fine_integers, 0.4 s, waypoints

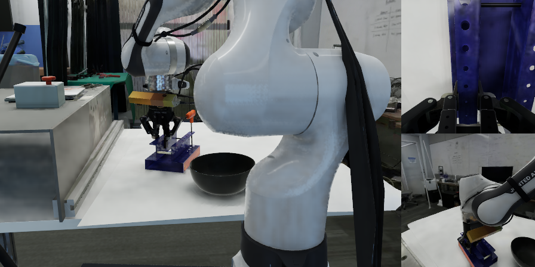R 588 267 62, 0 0 -100, -22 -98 0, 24. Camera -444 99 358, 97 4 -25, 4 -100 0
58826,26674,6213,31190,-3409,-52,2450

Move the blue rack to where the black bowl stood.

59063,25745,8969,30918,-3363,-96,1
